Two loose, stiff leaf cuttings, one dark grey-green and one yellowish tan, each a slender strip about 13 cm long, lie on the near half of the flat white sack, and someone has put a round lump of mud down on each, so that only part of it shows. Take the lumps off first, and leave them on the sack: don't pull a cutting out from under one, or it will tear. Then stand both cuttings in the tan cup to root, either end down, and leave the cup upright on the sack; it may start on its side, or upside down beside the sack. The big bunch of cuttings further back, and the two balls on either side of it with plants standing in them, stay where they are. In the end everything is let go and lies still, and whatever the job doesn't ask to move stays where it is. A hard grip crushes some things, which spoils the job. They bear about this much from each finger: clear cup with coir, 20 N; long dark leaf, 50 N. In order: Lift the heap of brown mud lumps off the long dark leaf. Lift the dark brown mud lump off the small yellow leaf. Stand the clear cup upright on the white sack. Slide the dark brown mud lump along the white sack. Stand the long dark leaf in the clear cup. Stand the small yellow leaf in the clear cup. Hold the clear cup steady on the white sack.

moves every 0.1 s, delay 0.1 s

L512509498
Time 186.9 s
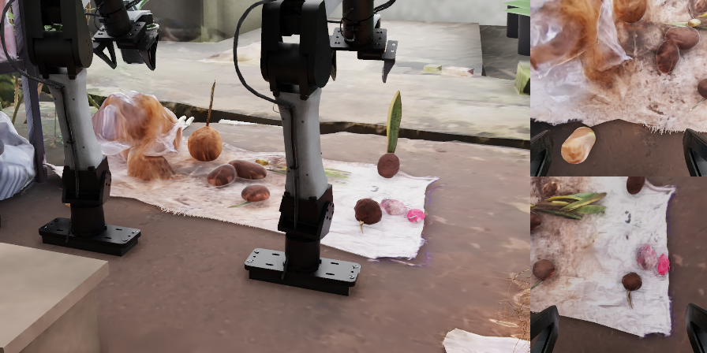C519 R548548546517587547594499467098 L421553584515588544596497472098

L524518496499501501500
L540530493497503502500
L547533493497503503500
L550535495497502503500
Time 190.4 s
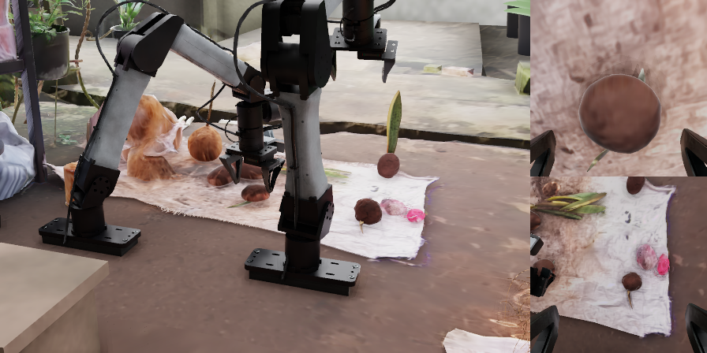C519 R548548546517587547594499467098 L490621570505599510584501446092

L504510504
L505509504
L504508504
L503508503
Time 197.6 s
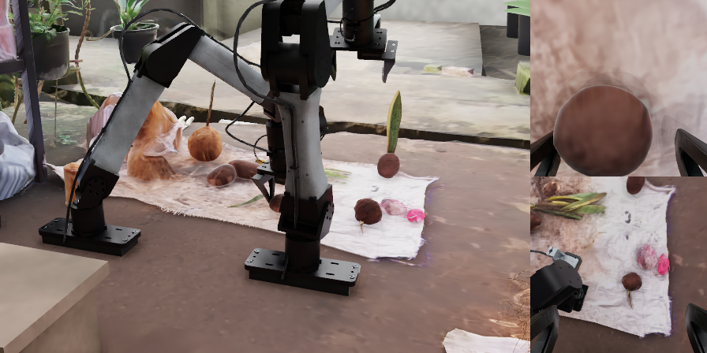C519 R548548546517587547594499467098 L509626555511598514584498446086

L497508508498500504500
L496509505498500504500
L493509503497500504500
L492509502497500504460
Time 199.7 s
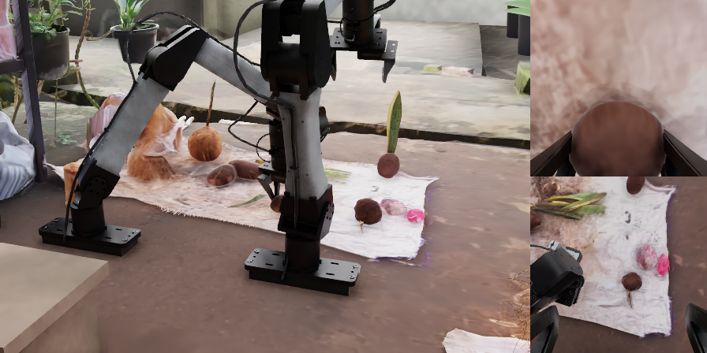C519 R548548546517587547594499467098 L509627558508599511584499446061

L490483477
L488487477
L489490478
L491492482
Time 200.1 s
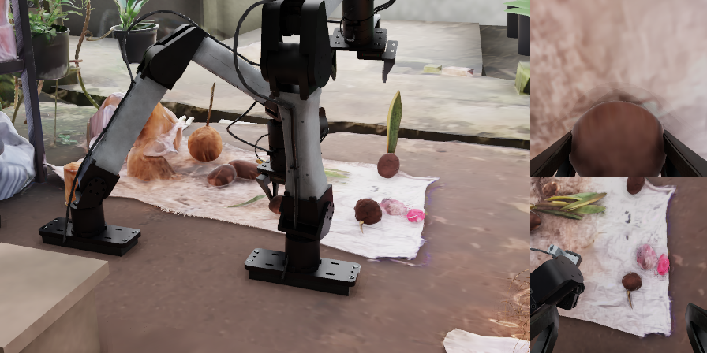C519 R548548546517587547594499467098 L508626556508599513584501446061

L491494483
L491497484
L492498484
L492500484
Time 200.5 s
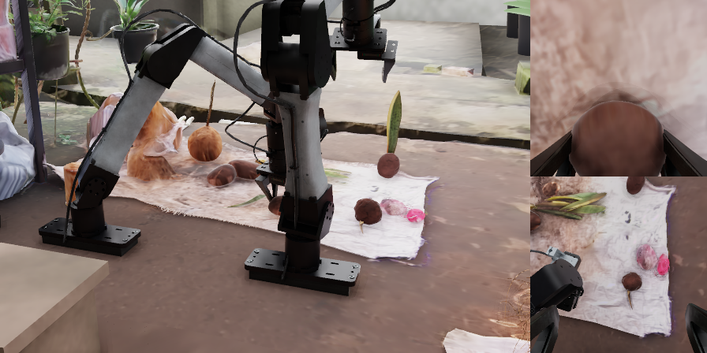C519 R548548546517587547594499467098 L508627556509599514585500447061

L492502484498500502490
L491502484498500502490
L492501484497500502490
L492501484497500502490
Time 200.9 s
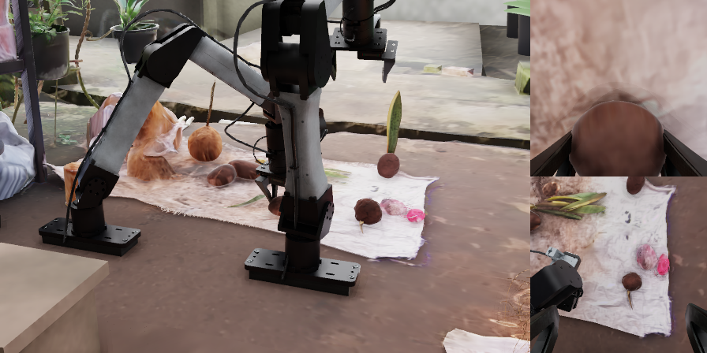C519 R548548546517587547594499467098 L508627556509598515585500447061

L492501484497500503490
L492501484497500503490
L492501484497500503490
L492501484497500503490
L492501484497500503490
L496501492497500503520
L500501500497500503520
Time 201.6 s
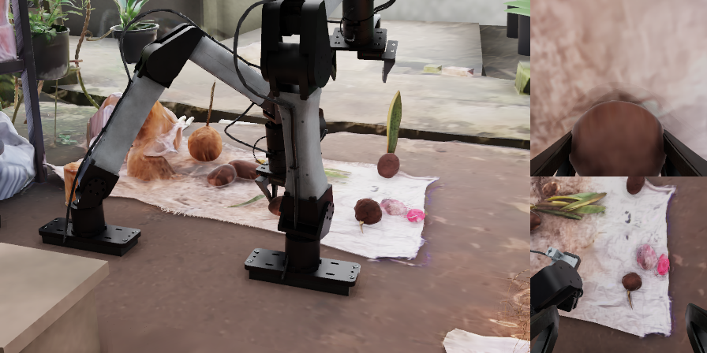C519 R548548546517587547594499467098 L508627556509598515585500447062

R503516500498501501500 L498486499497500502516
R505531500496501501500 L499466501
R508552499492502503500 L482450501499502500500
R511560499490503503500 L466440504499504500500
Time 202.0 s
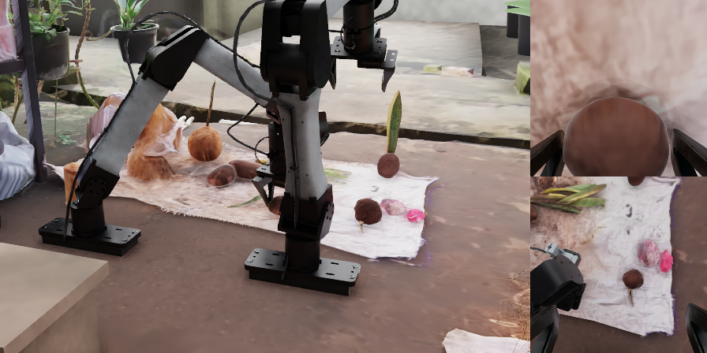C519 R548555546515589542594500466098 L507627554504599510584502446079

R515563500490504502500 L448441506498508501500
R516564501489505501500 L433451506497512504500
R518568503488505502500 L423467504496516509500
R518570503487505502500 L423477502494519510500
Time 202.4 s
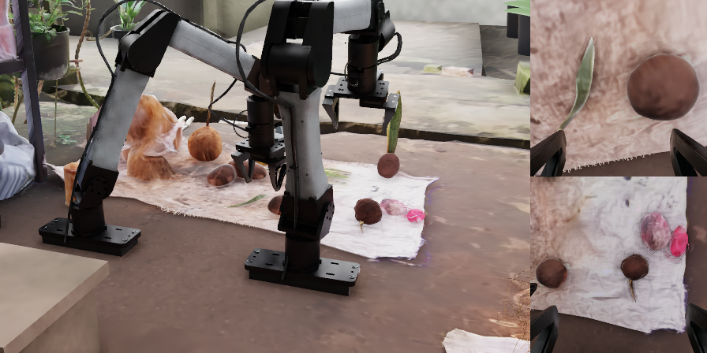C519 R550577545510595529593501464098 L492614558503600507581502441079

R517568502488505502500 L426479500494521510500
R515565501489505501500 L427477500494522509500
R512552501494504500500 L428475500495522508500
R510542501497503499500 L427476501495523508500
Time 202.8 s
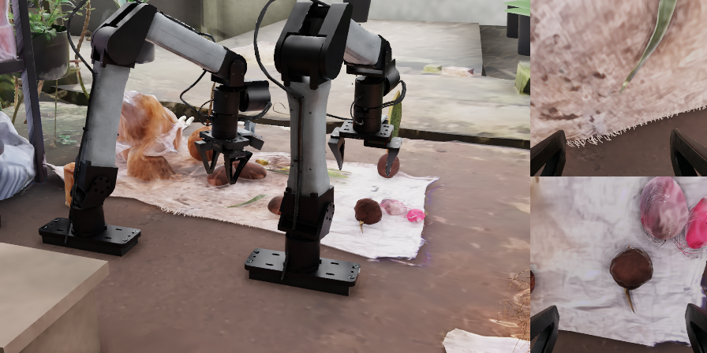C519 R553600545507599514592499460098 L469610561491600500569506428079

R507523501500502498500 L425478501494523509506
R505511501 L424479501495523510506
R504504499 L424480501495524510507
R502504497 L424479500495524511500
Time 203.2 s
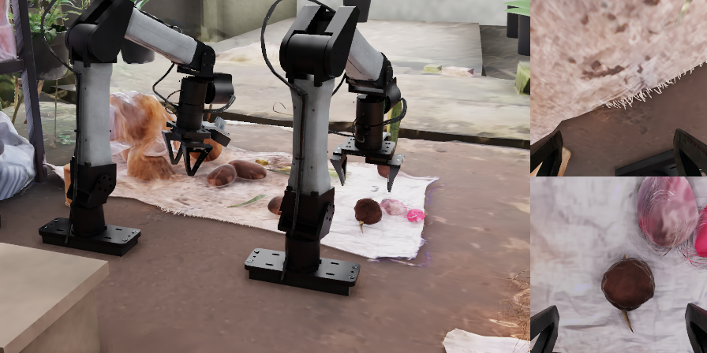C519 R555607546508599514591498459098 L447606565483598494556504417085

R500504495 L424479501495524511505
R499504494497502501500 L423480501495525512500
R499503495 L423481500494525512505
R499502496 L424481500494526512500
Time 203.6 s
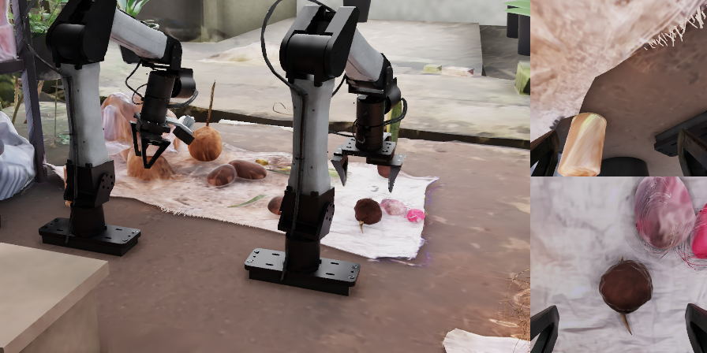C519 R556608546509599514591498458098 L424603568474596492540503409091

R499502497 L428487500495523511506
R499501498 L432493500496521509500
R499500498 L449503500498516507500
L465509501501512504500
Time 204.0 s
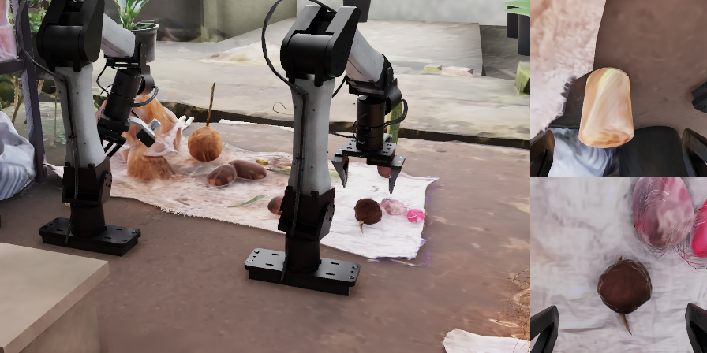C519 R556608546509599513591497458098 L401602568465593489526499403096

L482506503503509503500
L492499504505507502500
L496493505506504502500
L498492502505502502500
